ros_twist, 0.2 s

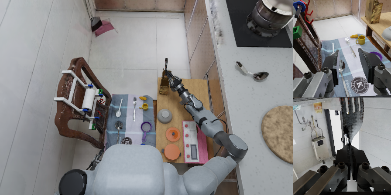R 692 -135 372, 76 63 17, -65 75 9, 6. L 181 195 329, 91 -19 -37, -21 -98 0, 28. Camera 28 -34 1420, 41 2 -91, 5 -100 1

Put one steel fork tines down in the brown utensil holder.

right_twist: {linear: {x: 0.026, y: -0.005, z: 0.000}, angular: {x: 0.02, y: -0.05, z: -0.01}}
right_gripper: {position: 0.000}
left_twist: {linear: {x: 0.000, y: 0.000, z: 0.000}, angular: {x: 0.00, y: 0.00, z: 0.00}}
left_gripper: {position: 0.028}
